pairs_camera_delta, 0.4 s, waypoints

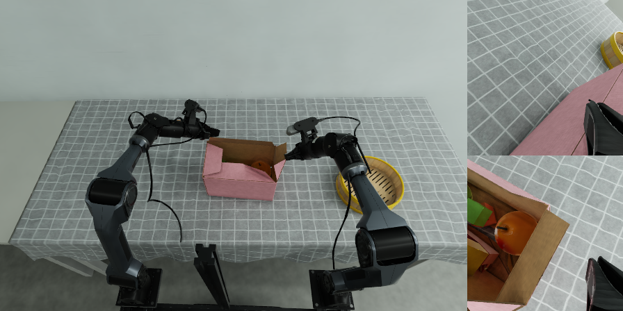R 207 -15 898, -21 5 98, 92 -32 22, 0. L -63 -80 946, 81 7 58, 53 32 -78, 0. Camera 939, -2 -57 -82

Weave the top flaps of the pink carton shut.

R: position x=+3 y=+0 z=+2 rotation rx=+0.4 ry=+0.7 rz=+0.3 | L: position x=+3 y=+52 z=-2 rotation rx=+0.7 ry=+1.6 rz=+1.1
